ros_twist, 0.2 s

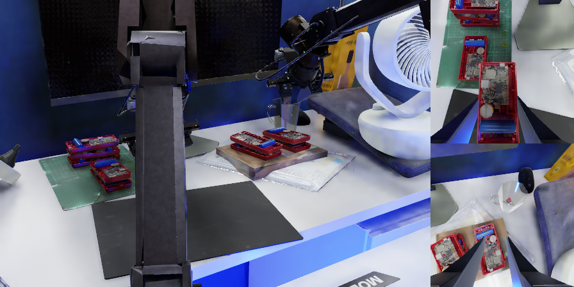R 506 -286 141, 58 -19 -79, -27 -96 4, 38. L 475 109 81, 53 2 -85, 1 -100 -1, 60. Camera -327 438 427, 81 -48 -35, -51 -86 -1

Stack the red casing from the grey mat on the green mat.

right_twist: {linear: {x: -0.091, y: 0.058, z: -0.033}, angular: {x: 0.09, y: 0.28, z: 0.72}}
right_gripper: {position: 0.062}
left_twist: {linear: {x: 0.136, y: 0.013, z: 0.003}, angular: {x: -0.02, y: 0.03, z: -0.04}}
left_gripper: {position: 0.047}
